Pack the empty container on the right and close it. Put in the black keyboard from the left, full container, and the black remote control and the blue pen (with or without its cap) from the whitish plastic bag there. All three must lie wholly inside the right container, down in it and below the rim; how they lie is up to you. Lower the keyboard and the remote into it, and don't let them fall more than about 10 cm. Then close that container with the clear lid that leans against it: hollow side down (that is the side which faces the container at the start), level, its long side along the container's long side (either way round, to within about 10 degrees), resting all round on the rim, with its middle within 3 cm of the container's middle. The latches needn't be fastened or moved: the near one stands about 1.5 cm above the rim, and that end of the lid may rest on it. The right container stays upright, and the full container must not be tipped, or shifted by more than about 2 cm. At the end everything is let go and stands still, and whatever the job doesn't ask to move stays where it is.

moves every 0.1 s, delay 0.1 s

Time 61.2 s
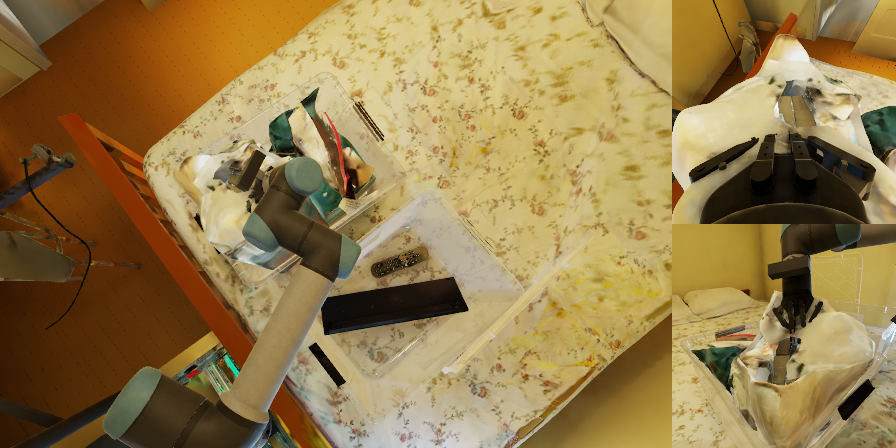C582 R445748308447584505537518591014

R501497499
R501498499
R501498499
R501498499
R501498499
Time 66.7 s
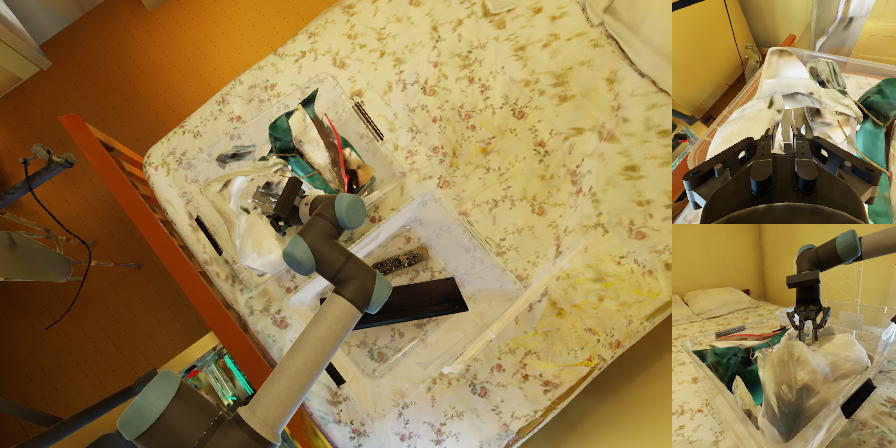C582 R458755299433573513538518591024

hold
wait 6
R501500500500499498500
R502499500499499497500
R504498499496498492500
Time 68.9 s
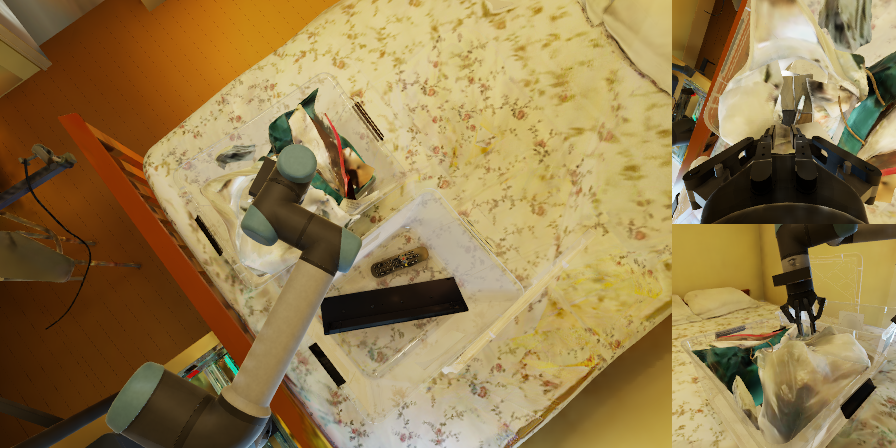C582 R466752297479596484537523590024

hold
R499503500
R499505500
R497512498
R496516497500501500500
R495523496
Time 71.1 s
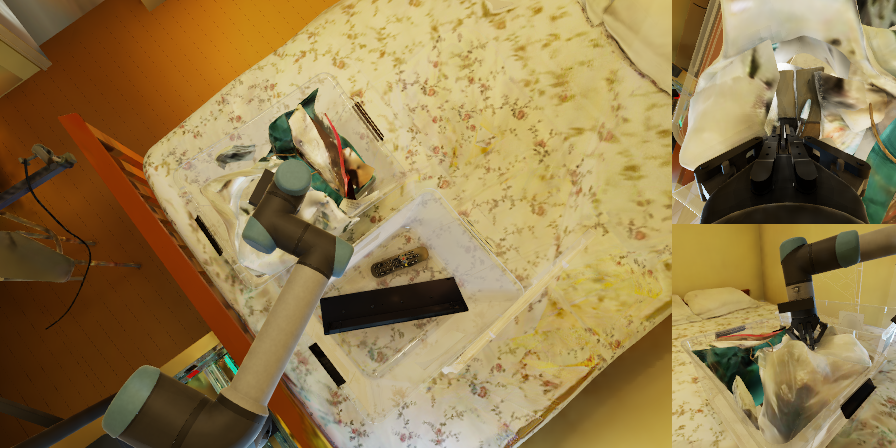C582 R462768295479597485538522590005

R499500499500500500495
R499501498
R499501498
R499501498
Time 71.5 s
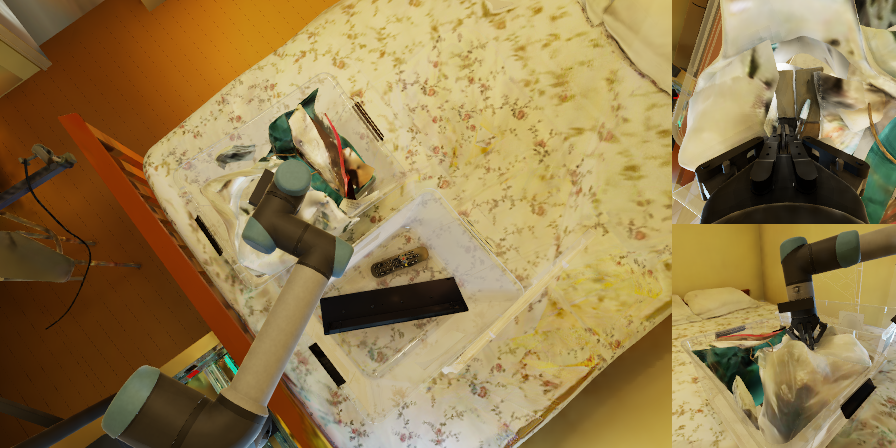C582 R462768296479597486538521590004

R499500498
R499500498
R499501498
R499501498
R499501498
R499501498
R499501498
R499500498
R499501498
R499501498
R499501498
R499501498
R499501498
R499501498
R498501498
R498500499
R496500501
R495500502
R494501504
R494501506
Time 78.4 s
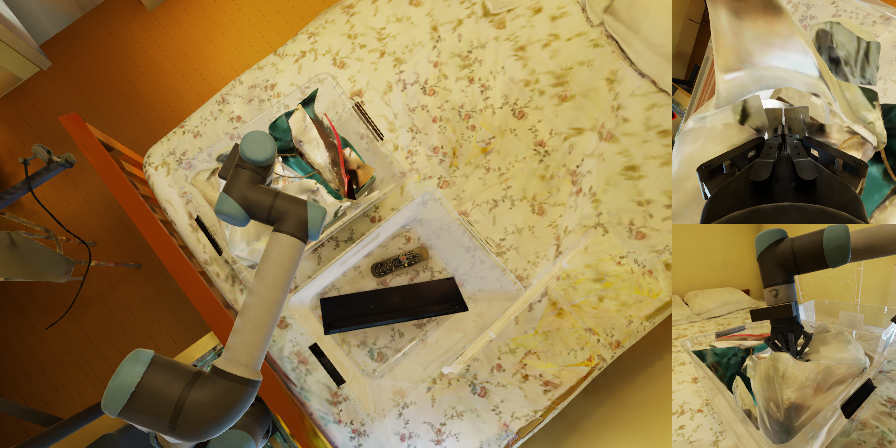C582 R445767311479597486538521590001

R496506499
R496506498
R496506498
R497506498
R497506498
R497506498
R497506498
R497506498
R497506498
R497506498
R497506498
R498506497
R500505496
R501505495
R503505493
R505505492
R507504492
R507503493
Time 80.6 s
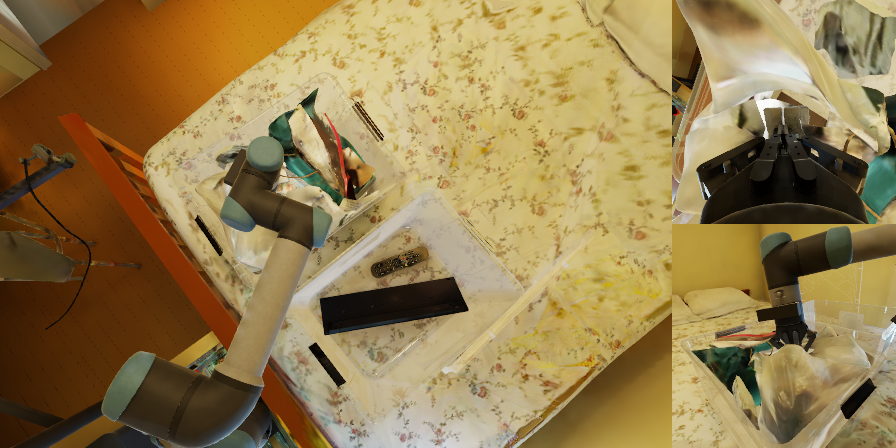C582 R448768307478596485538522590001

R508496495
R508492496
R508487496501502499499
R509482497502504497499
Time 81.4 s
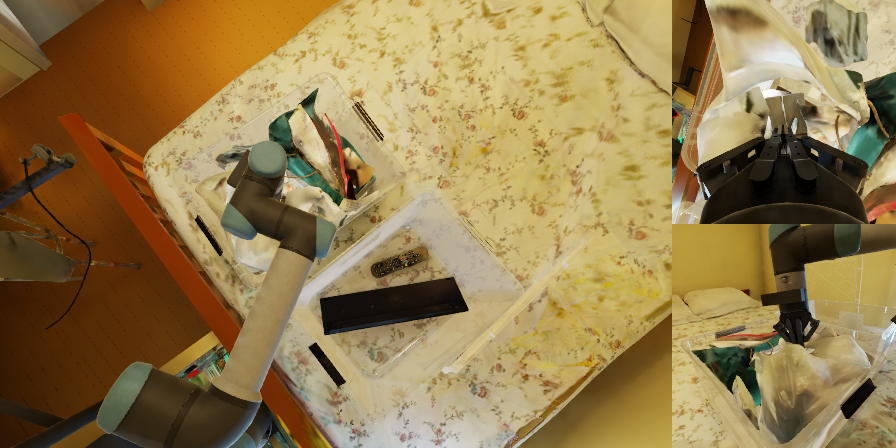C582 R454759306483598492548515586002

R517475498507513491515
R516478498507513492500
R511485498506510493516
R508490499505508495507
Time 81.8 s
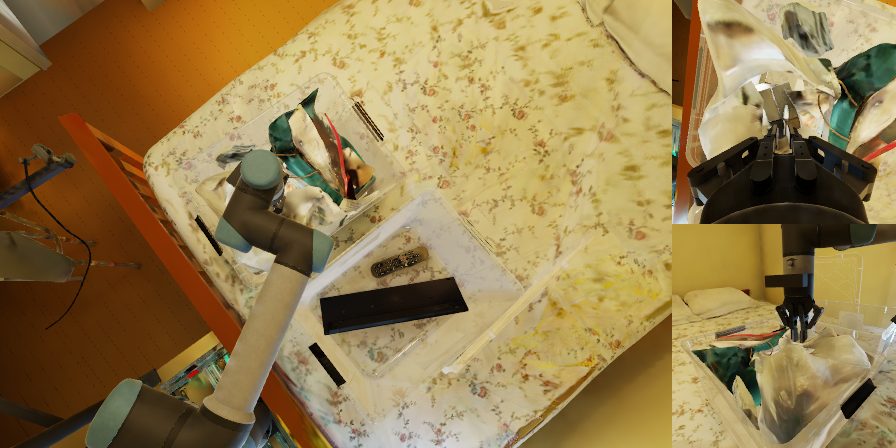C582 R459752305493600502562503579018

R505495499502504497506
R503496499
R502497498
R501498499
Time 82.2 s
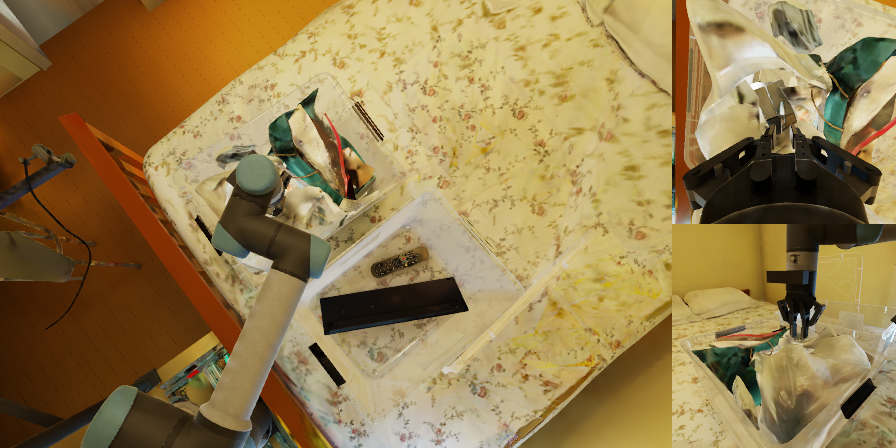C582 R460751305496600503564500576024

R501498499
R501497499
R501498499
hold
hold
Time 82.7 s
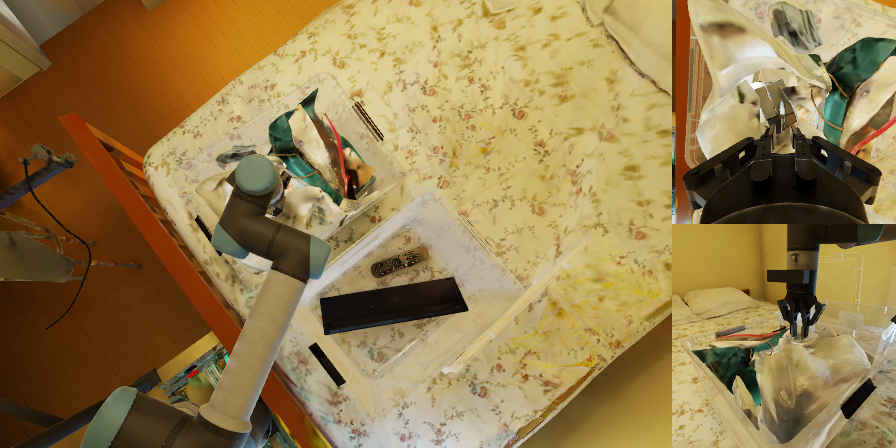C582 R460751305496600504565500576024

hold
R499502501
R498505501
R496513503500498500500
R494520504499498499500
R492527505
R492531505498499499500
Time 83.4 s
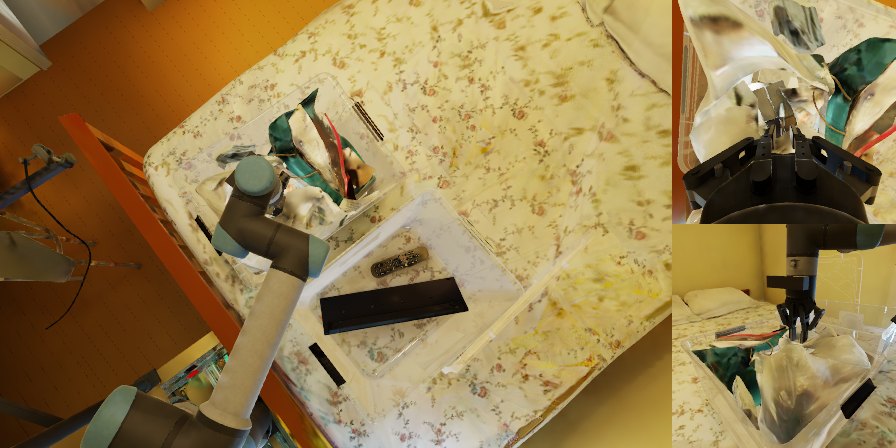C582 R459756306497600503563499577024

R494532504
R496530503
R497524501
R497520501
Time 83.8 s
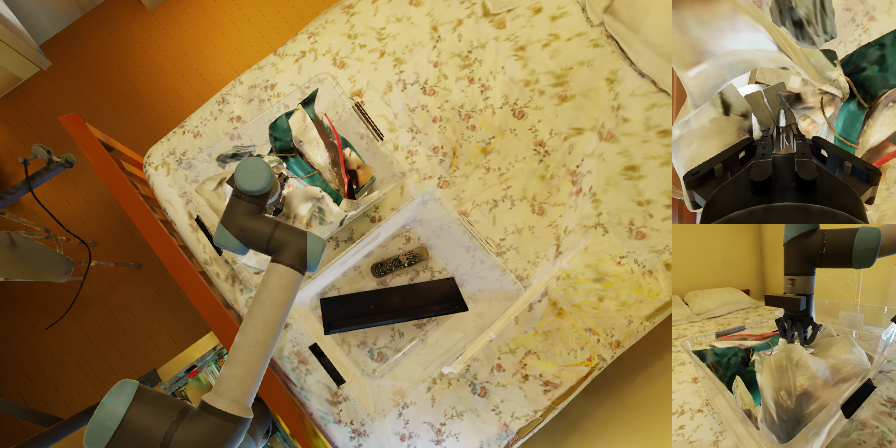C582 R458763307498600503563499578024

R500500500500500500500
R500500500
R502482499
R499497499
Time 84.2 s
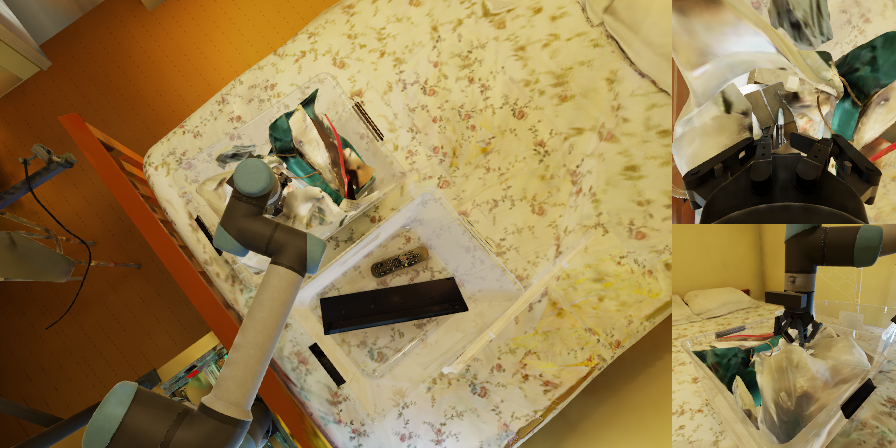C582 R458762307498600504563498578024

R499498500
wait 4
R500499500
hold
R502497499
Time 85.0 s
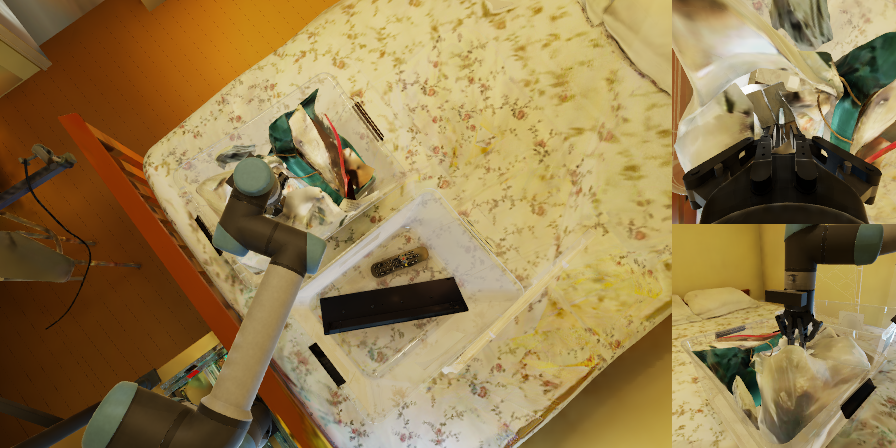C582 R458761307498600503563499578024

R503496497
R506495495499499500500
R508496493499498500500
R510497492499498501495
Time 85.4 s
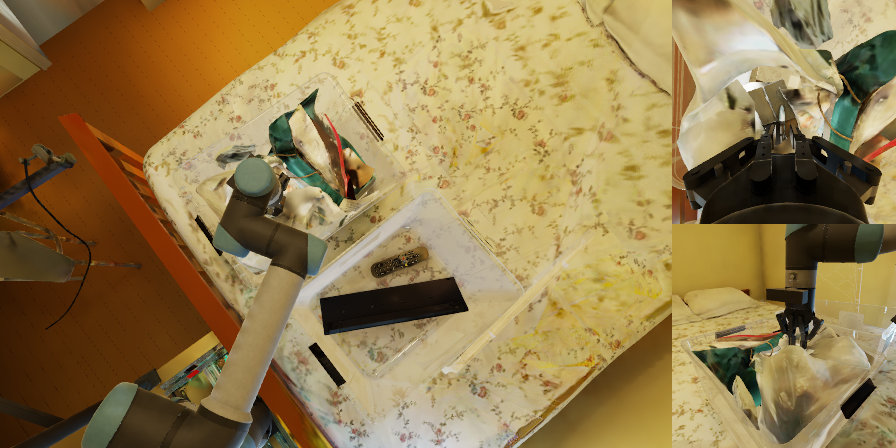C582 R459760306498600502562500578024

R510498492499498501495
R508498493499499500495
R505499495
R503499497
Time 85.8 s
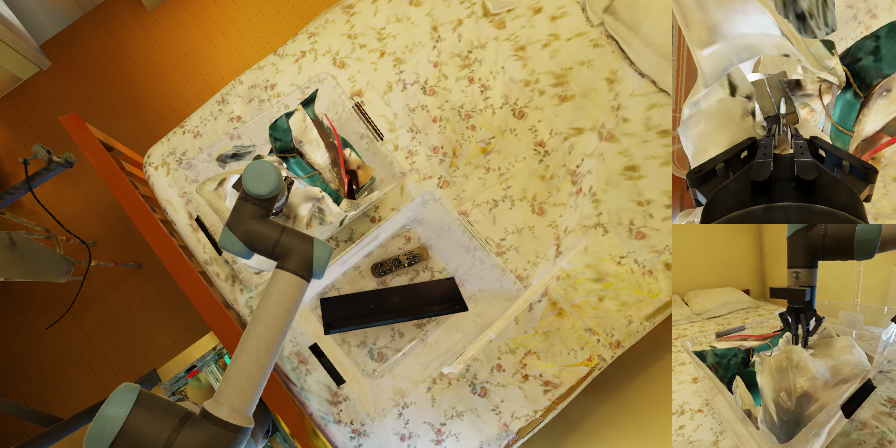C582 R462760303497600501561501580018

R502499499
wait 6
R500501500
R500502500
R500504500
R500505500
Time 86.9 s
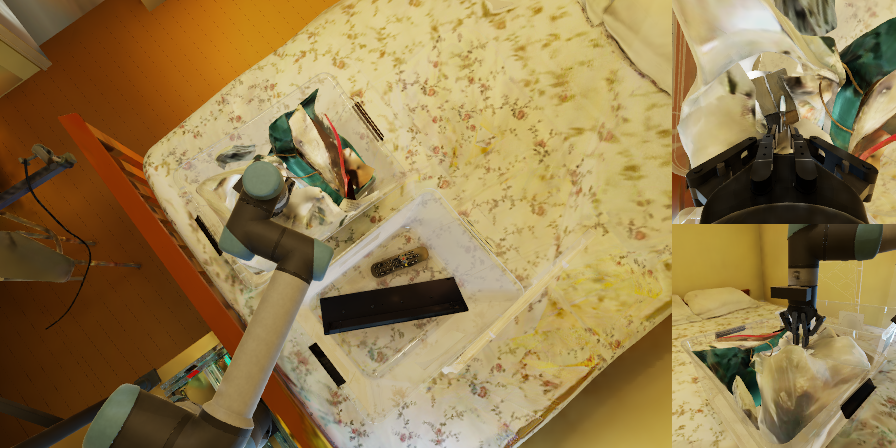C582 R463760303497600501561500579018

R500508500
R500510500
R500512500
R500512500
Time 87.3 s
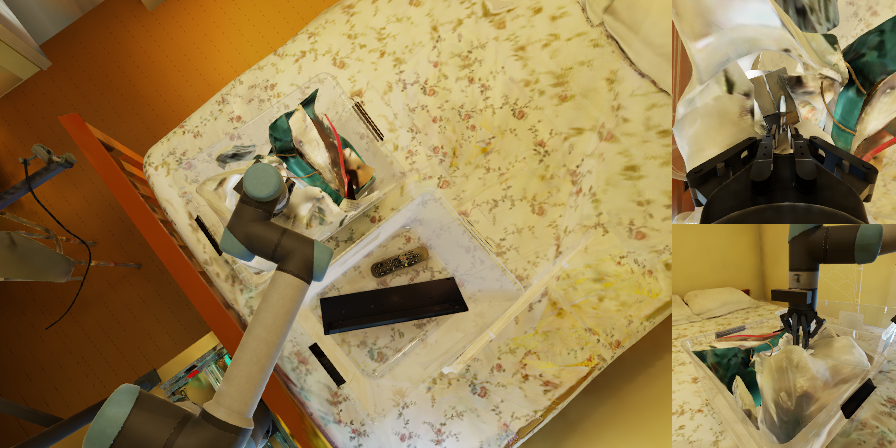C582 R463762303498600502561500579018

R500513500500500501500
R500513500
R500514500
R500513501
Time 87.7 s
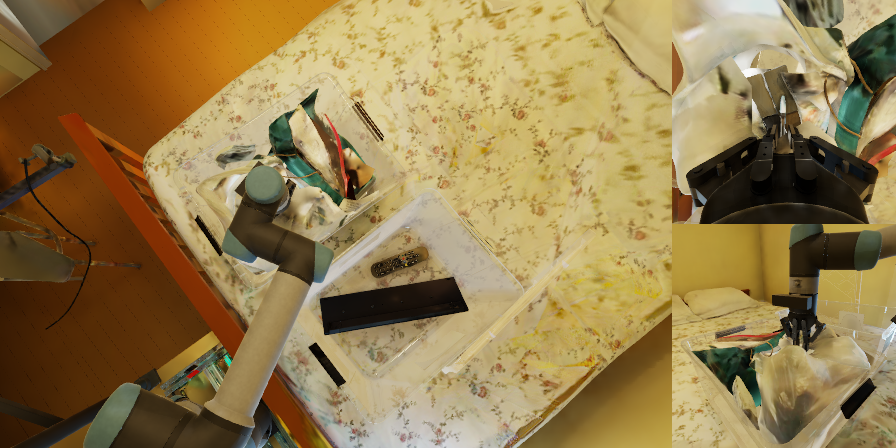C582 R463765303497600502561500579018

R500512501
R500511500
R500509500
R500508500
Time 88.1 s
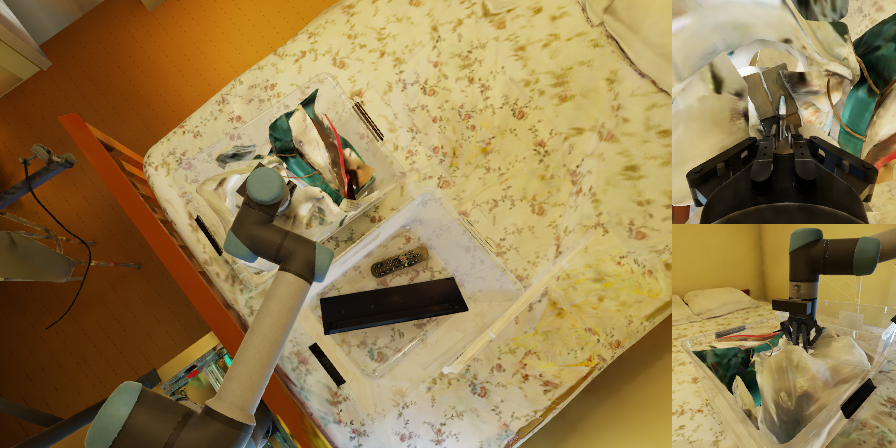C582 R463768303497600502561500579018

R500506501
R500505501
R500504500500500500482
R500503500500500500482
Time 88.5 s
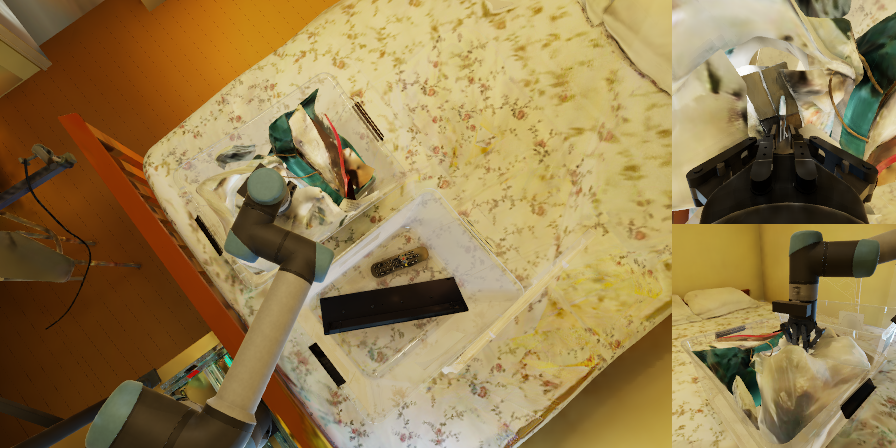C582 R463768303497600502561500579016

R500502500500500500484
R500501500500500500490
R500502500500500500490
R500501500500500500490
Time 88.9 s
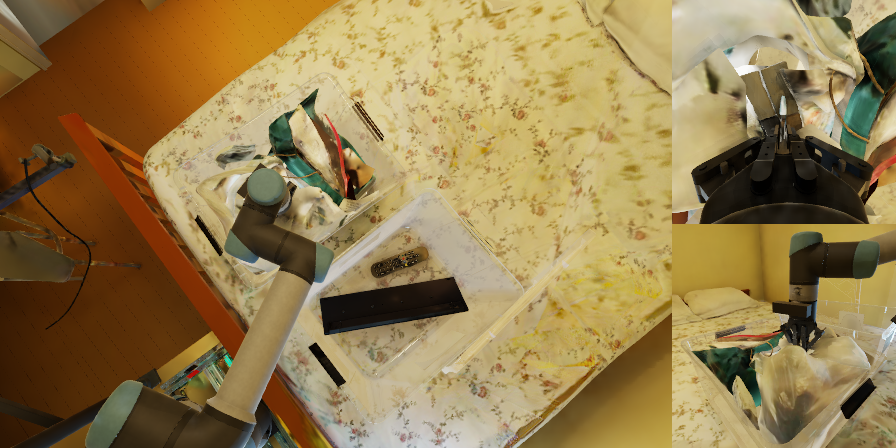C582 R463769303497600503561499579010

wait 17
R499500500
R499499500
R499493500
R500489500
R500484500
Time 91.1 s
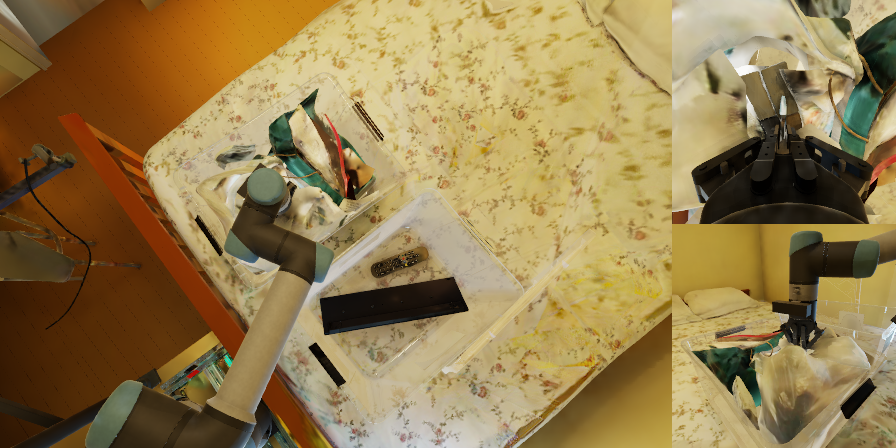C582 R463767303497600502561500579010

R500482500
R499483500
R499486500
R499491500
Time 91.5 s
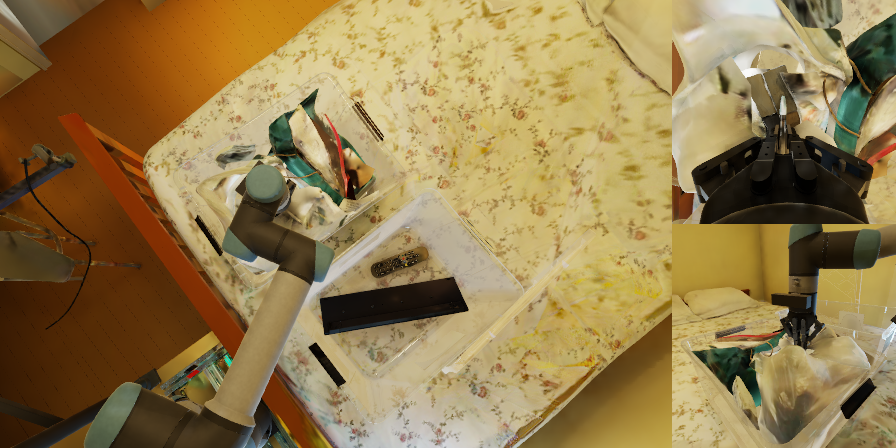C582 R463763303497600502561500579010

R500494500
R500495500
R499495500
R499495500
R499496500
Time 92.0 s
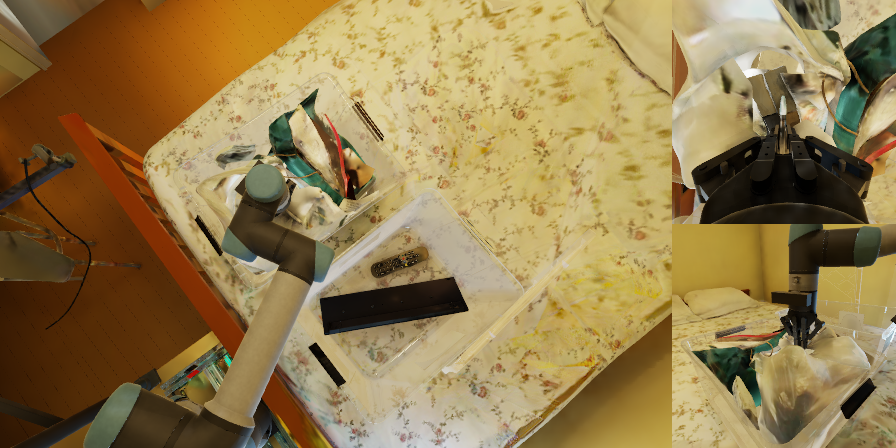C582 R463762303497600502561500579010

R500497500
hold
hold
hold
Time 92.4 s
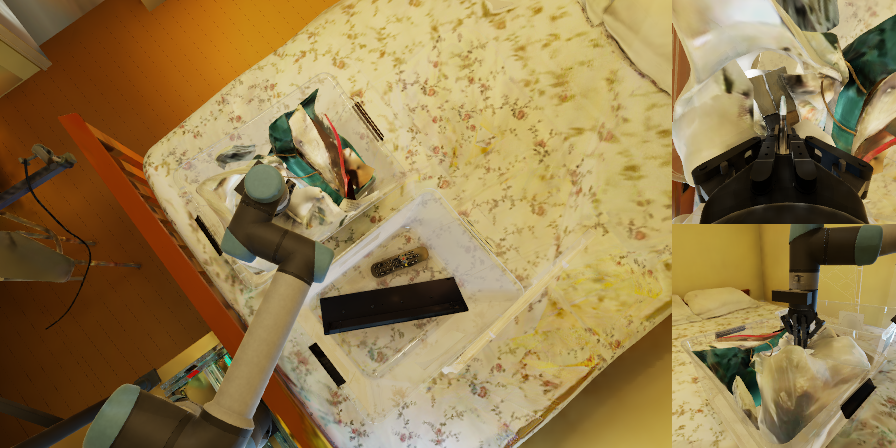C582 R463762303497600503561500579010

hold
R500495500
R500491500
R500479500
R501471500
R508464494500497501490
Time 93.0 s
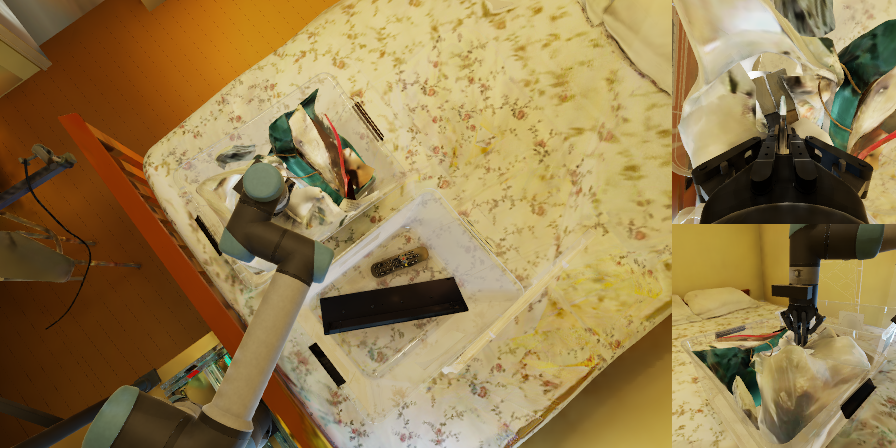C582 R463755303497600503561500579010

R514464487499495501490
R527472475499490501490
R535481468499488500490
R547492458499484501490
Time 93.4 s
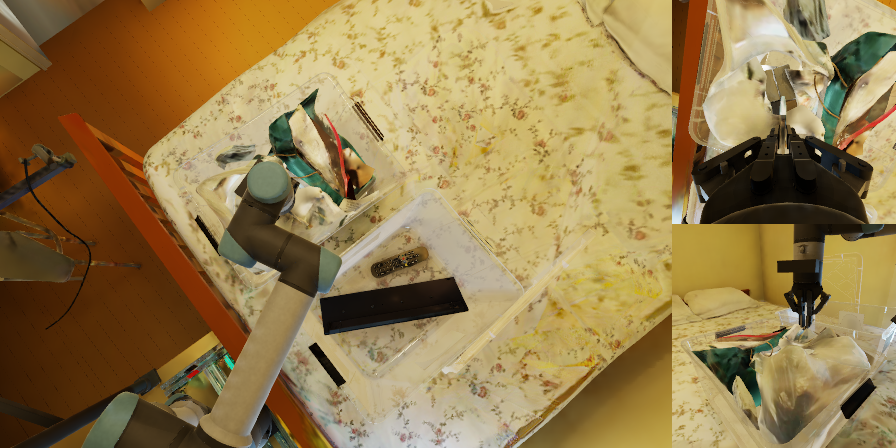C582 R471745296496600501552501585010

R551497454499482501490
R555502451499481502490
R554504451499482501490
R554508451498483502490
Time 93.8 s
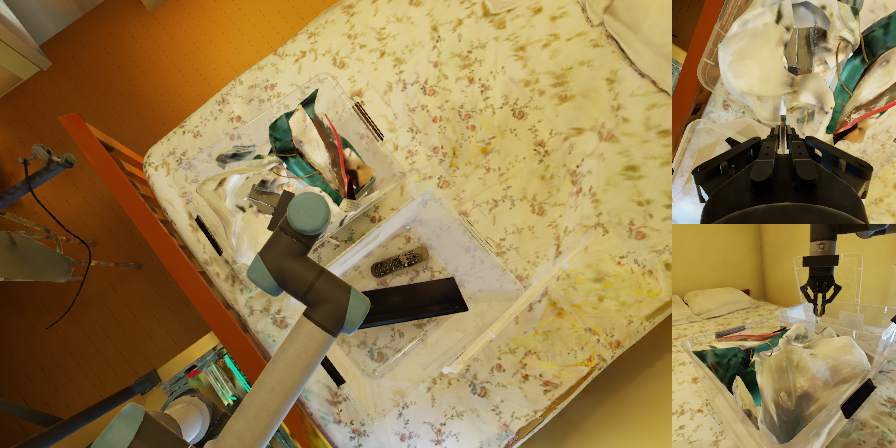C582 R489744279494600499532502595010

R553511451498483501490
R553515451498484502490
R552517451499485501490
R548523456499486501490
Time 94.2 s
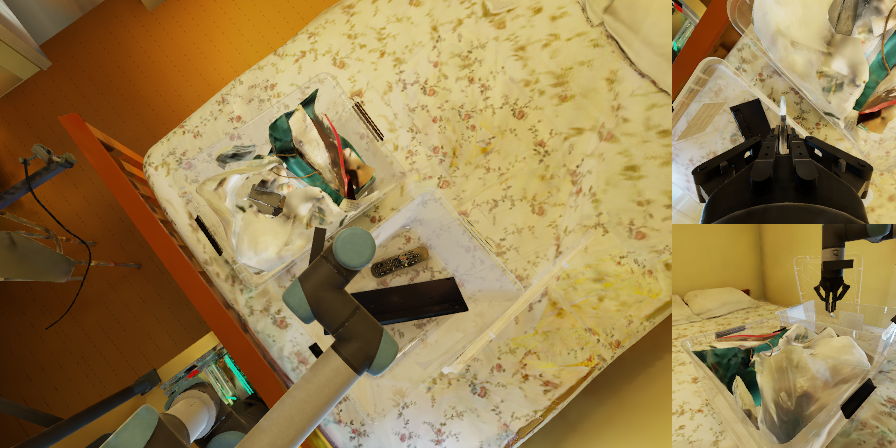C582 R508748262493600496512505599010

R544528461499487501490
R534539472499491501490
R527548480499494501490
R516560492
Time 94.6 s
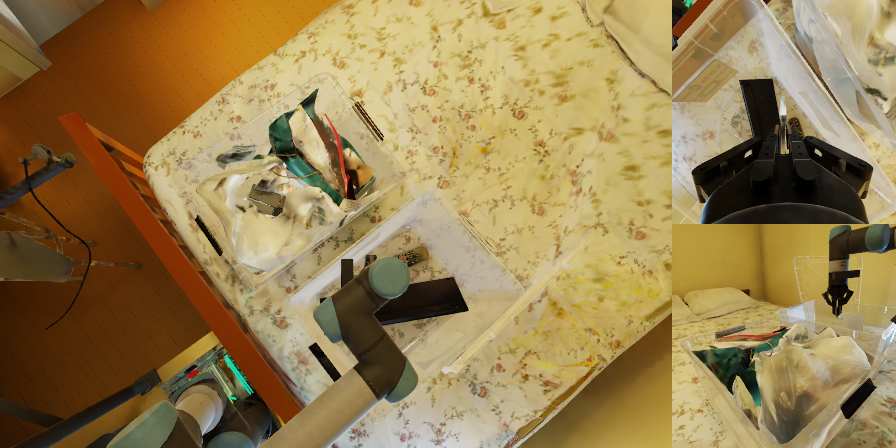C582 R521760250493600495499505600010

R511566498
R506571502
R505571502
R505570502
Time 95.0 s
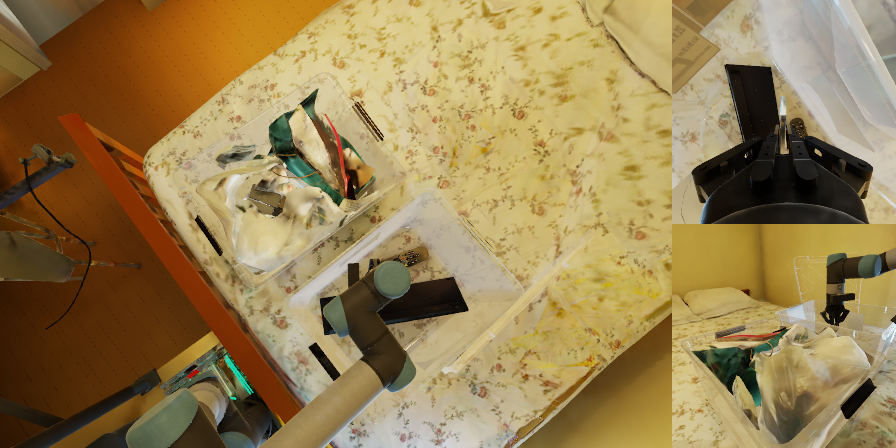C582 R524783251493600495498505600009

R504568502
R503561501
R502554500
R501542500
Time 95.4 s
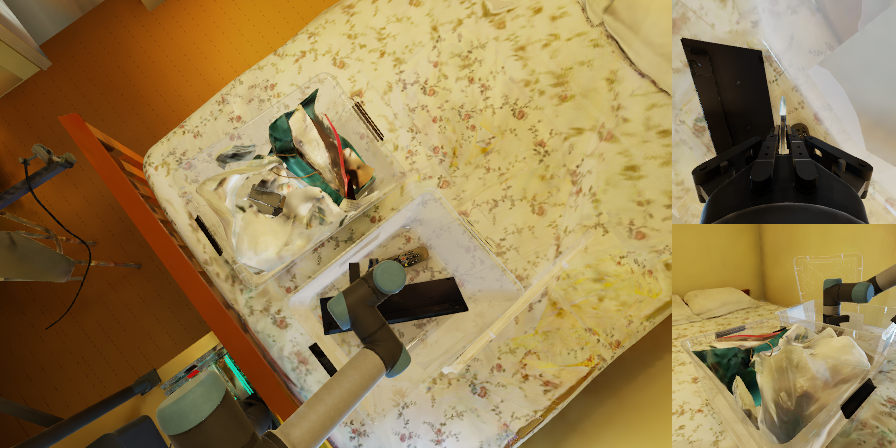C582 R526804252493600495498505600009

R500535499
R500525499
R499521498
R499515498
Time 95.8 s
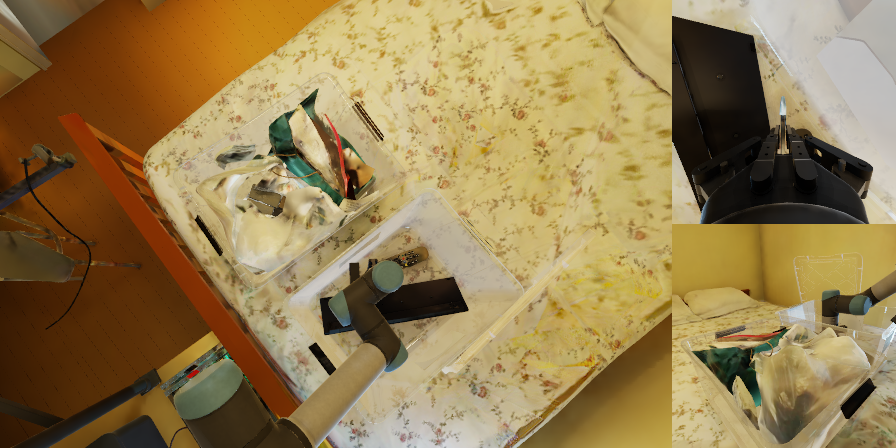C582 R526812252493600495498505600009

R499512498
R499508498500500500515
R499506498500500500515
R499505498500500501515
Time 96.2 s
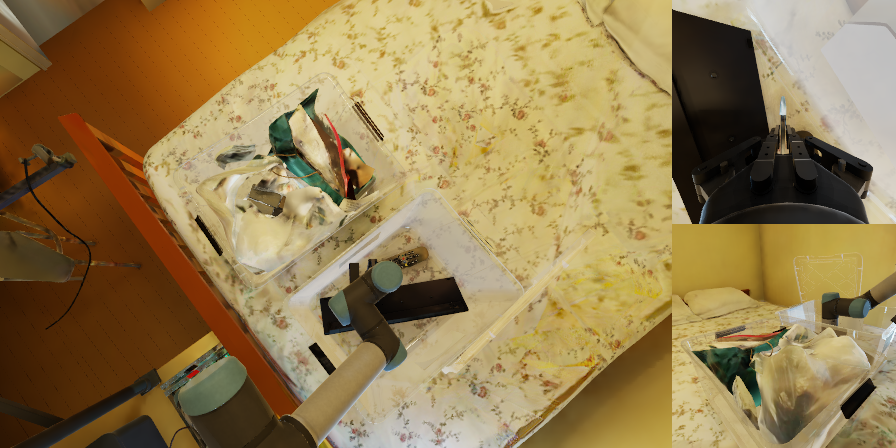C582 R526815252494600495498505600019

R500503499500500501505
R500503499
R500502499
R500502499
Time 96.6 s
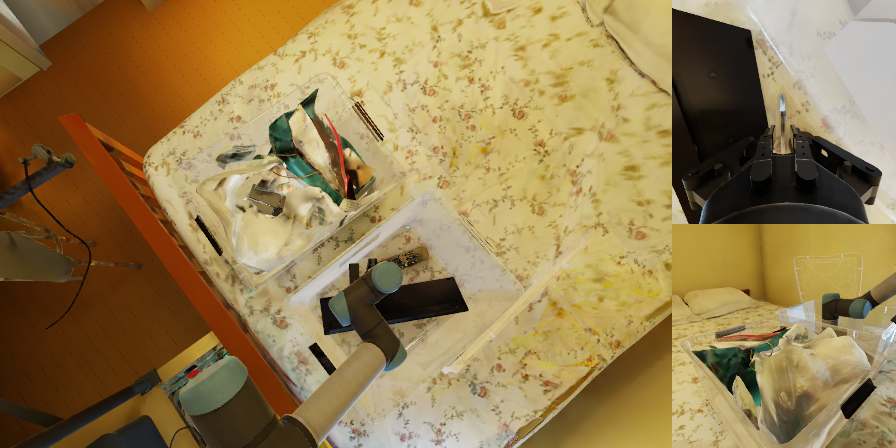C582 R526815251493600495498505600024

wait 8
R500496501
R500492501
R501479501
R501468501500501499500
R501450500501504498500
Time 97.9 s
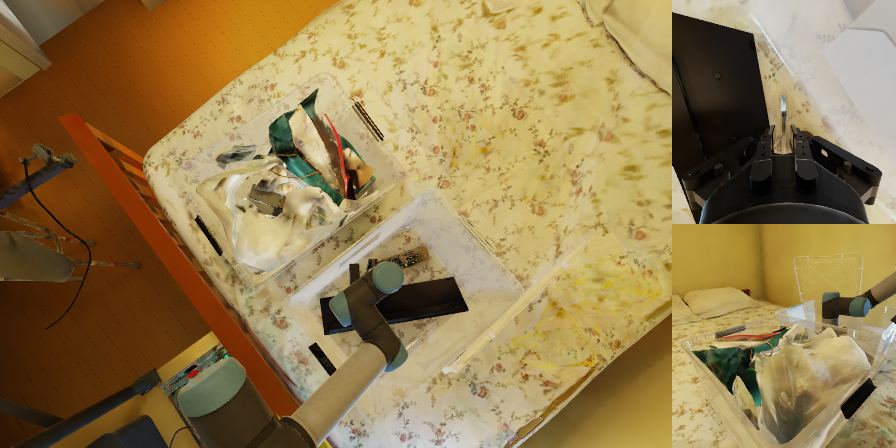C582 R526810251492600494498505600024

R500439498501506498500
R498427496502509497500
R497423494502511496500
R496420493503513496500
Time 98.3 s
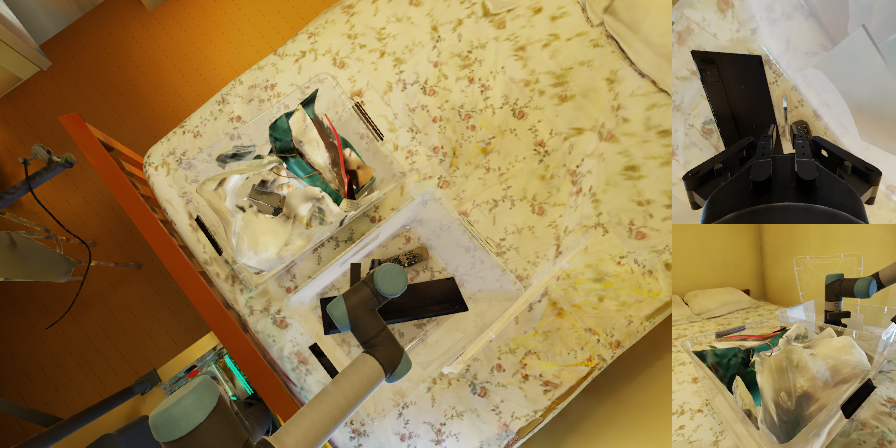C582 R525788250495600496508504600024

R497420492503513496500
R497424489504517496500
R498428486506520495500
R498435480510528494513
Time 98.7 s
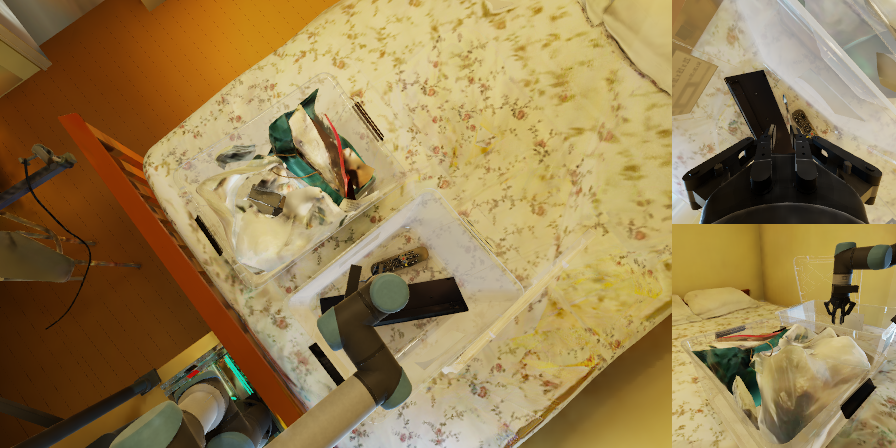C582 R524762246499600501528499596024

R500439476512532493513
R500445471514537492523
R501448470515539492512
R500450469517540492522
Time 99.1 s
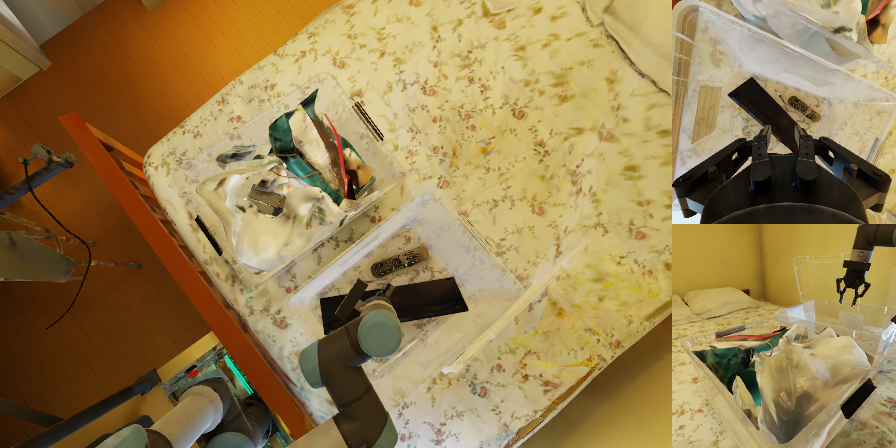C582 R524742236512598515565481574048

R501451469517540493512
R505455467518539493518
R510459466520538494509
R519469465524536494509
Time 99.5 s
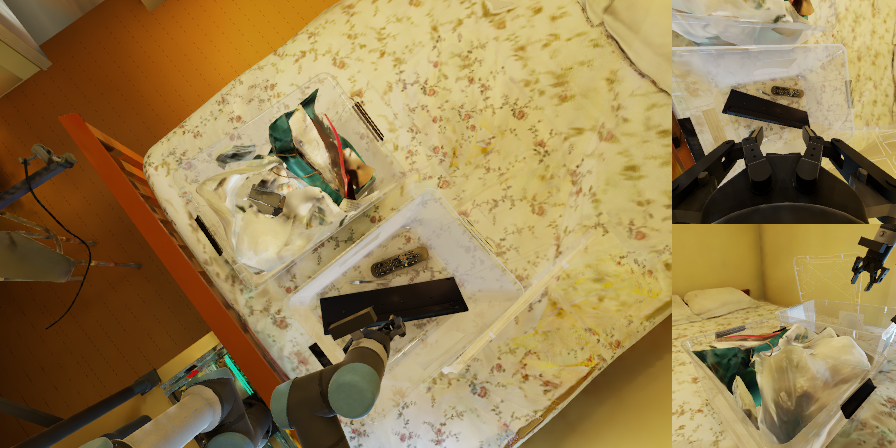C582 R526727225530592526588463529067

R525475464526534495500
R532482462529533495500
R535484461530531495500
R539489462530530495500
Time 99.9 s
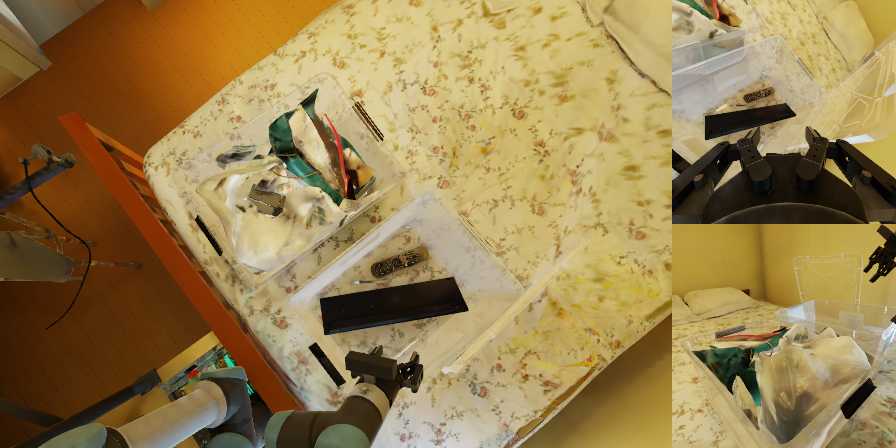C582 R537720212550578539587456476070

R540491463529529495500
R537496470525525496500
R533499475521521497500
R524502485513513498500
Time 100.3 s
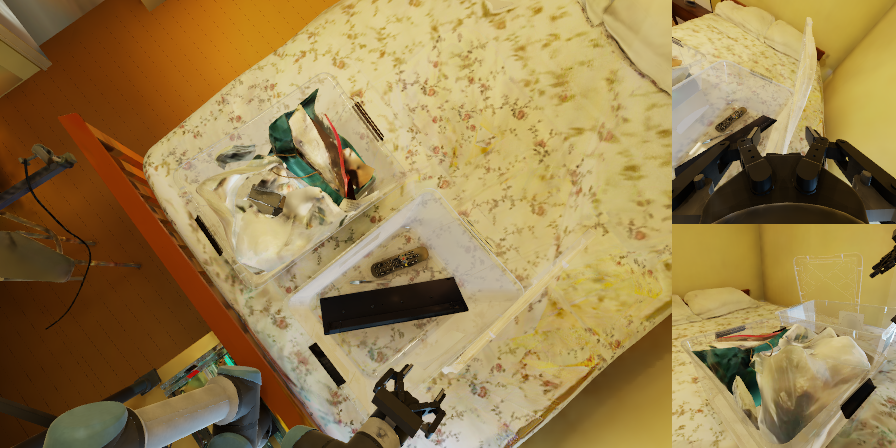C582 R551718200567561543571466438070

R517503491508509499500
R508502497503503500500
R503501499
hold
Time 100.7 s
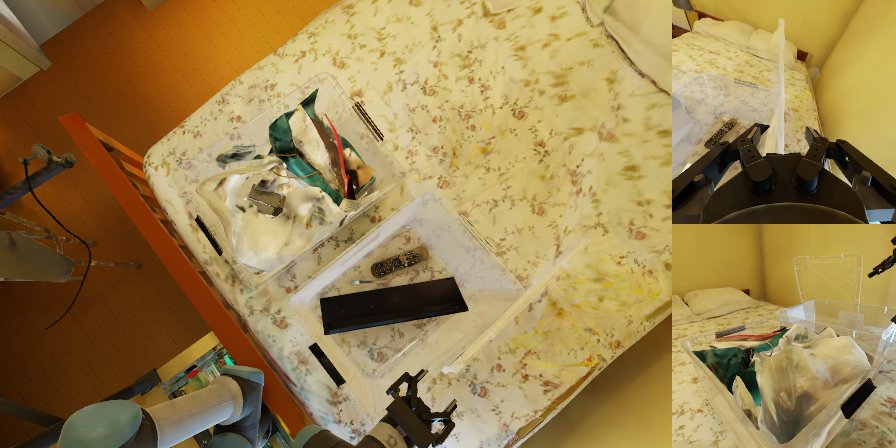C582 R555719198570557542566470431070

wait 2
R502501502
R504503503
R510508506500501499500
R514510508
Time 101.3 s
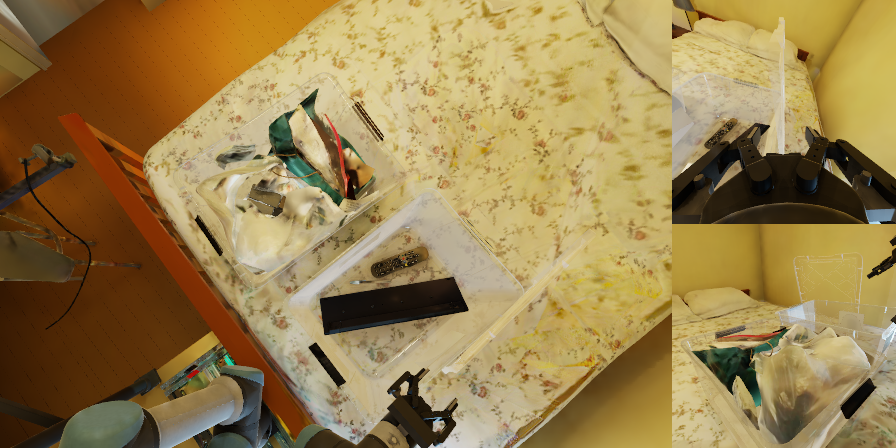C582 R557720198571557542565470430070

R519515512501501499495
R521518514501500500495
R522518514501500500490
R522517514500500500494
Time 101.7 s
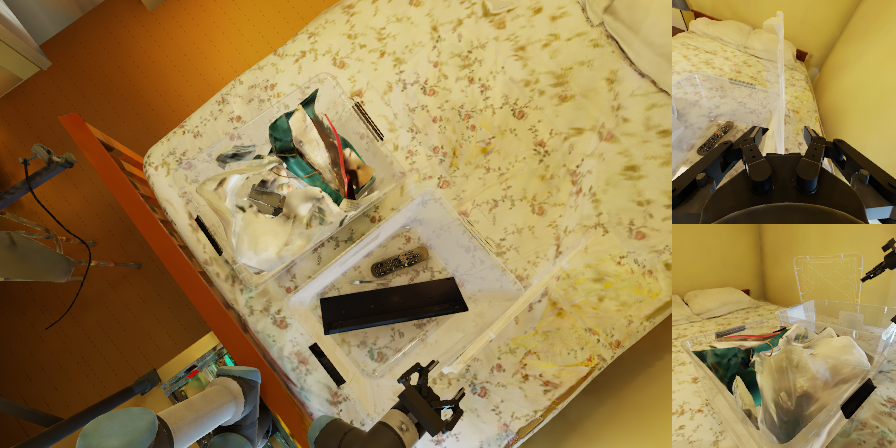C582 R564726203571557542565471430064

R519513511500500500492
R516512510
R511507506
R508505505
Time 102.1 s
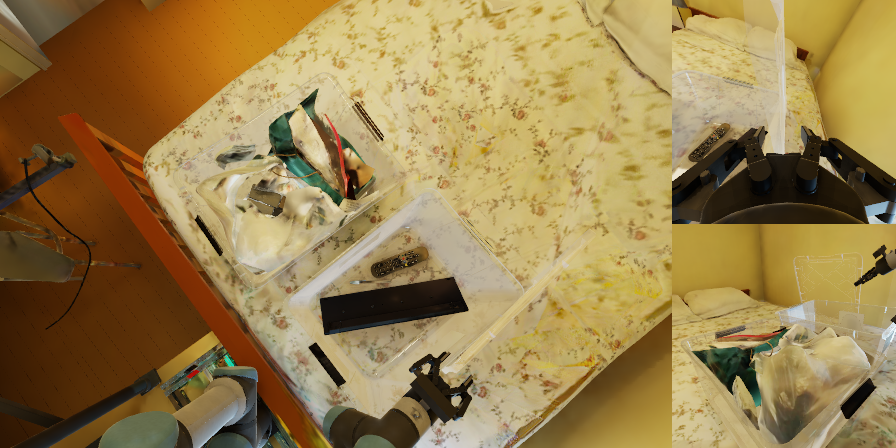C582 R570731206571557542565471429056

R504501503500500499460
R502500502500500499460
R500499501500500500460
R500500500500500500461
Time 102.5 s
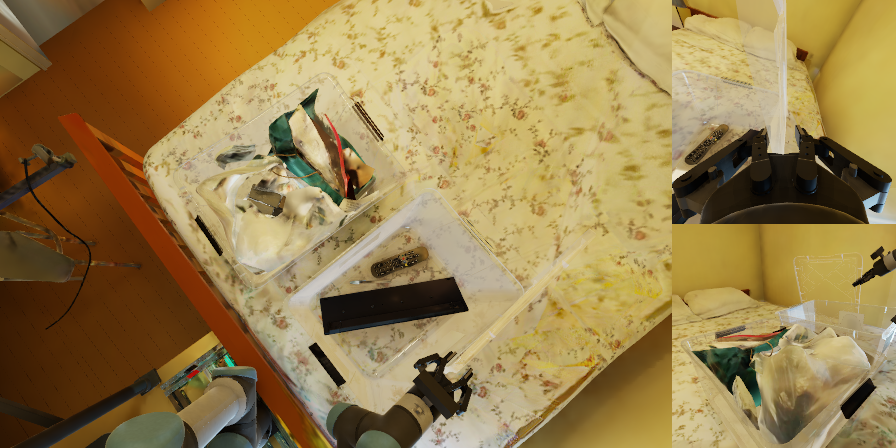C582 R571732207572556541564470429024

R500499500500500500476
R500499500500500500488
R500500500500500500493
R500500500500500500493
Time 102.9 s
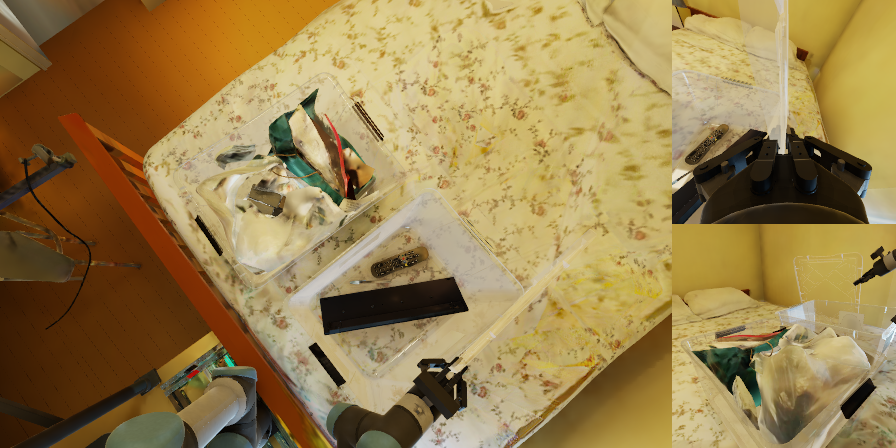C582 R571732207571556541564470429008

R500499500500500500493
hold
hold
hold
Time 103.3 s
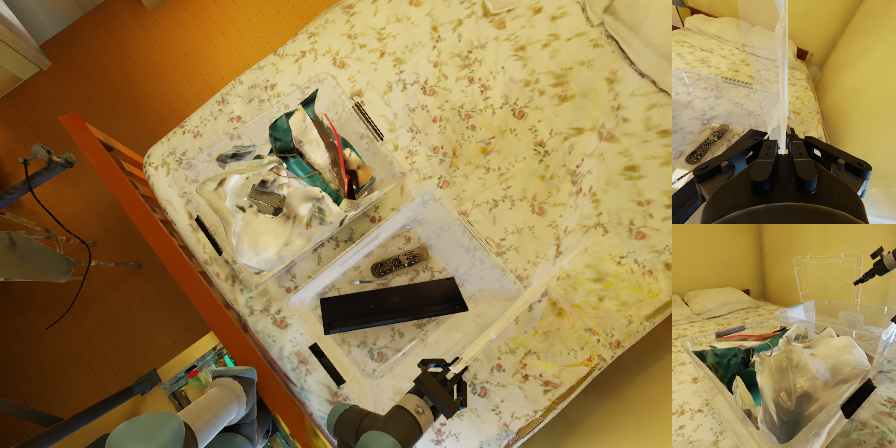C582 R571731207571557541564471429008

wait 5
R501497500
R502495499499500500493
R506487500497500502493
R508480500495499503493
R511468504491499504493
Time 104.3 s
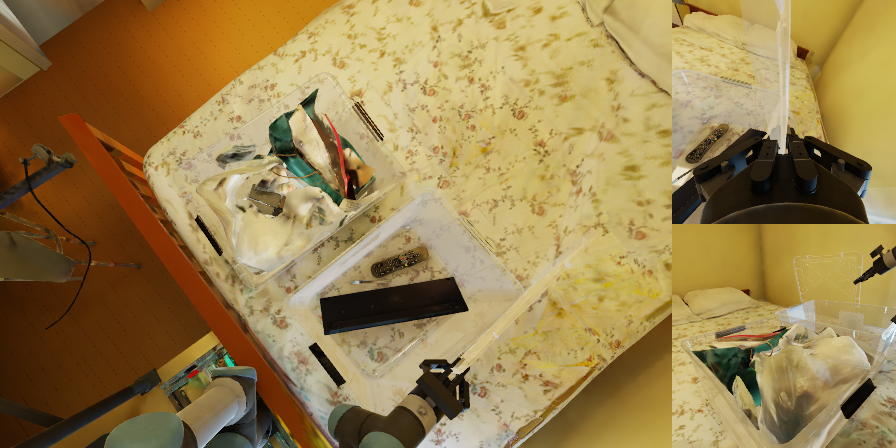C582 R572728207570559540565470430008

R512461506488499503493
R512454508485498502493
R512454507485496502492
R506456501486490499492
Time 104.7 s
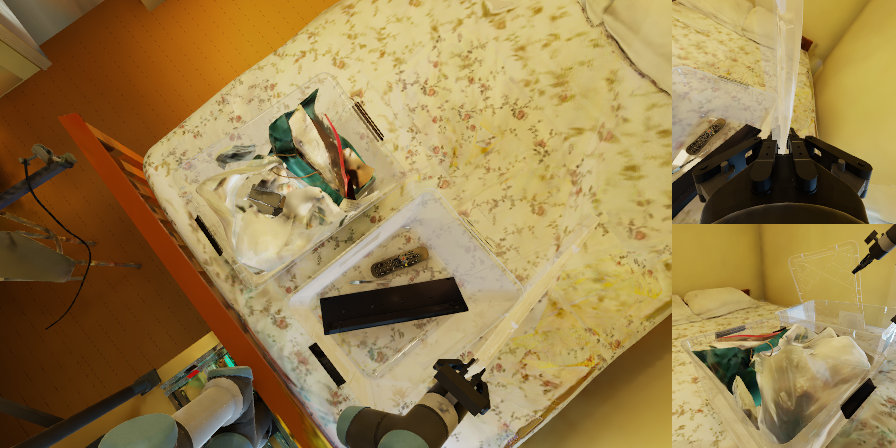C582 R576713209566568531568462438008

R502458496489486496492
R494463486492480491493
R490463481494477489493
R486464476495474487493
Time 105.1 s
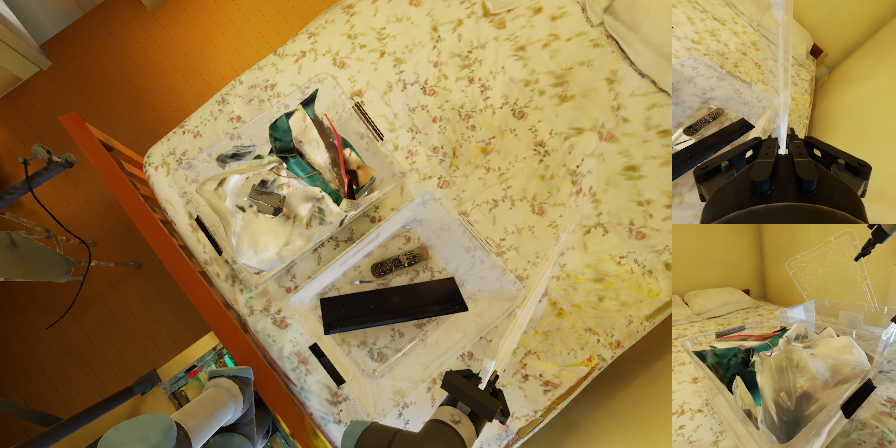C582 R575700206564567538576450459008

R485464476496473487493
R484467478496473487493
R482469480496473487493
R479474485495474486493
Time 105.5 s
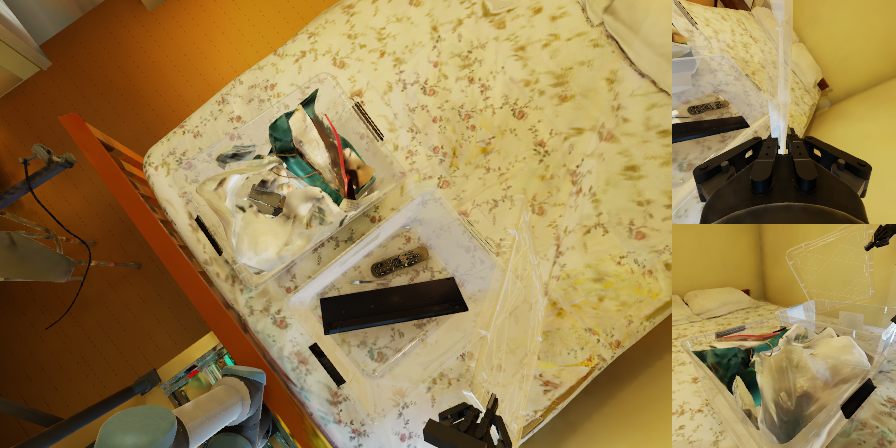C582 R569688198558560555577437488008

R476478489495474485493
R472484494494474485493
R470486497494474485493
R469488499494475484493
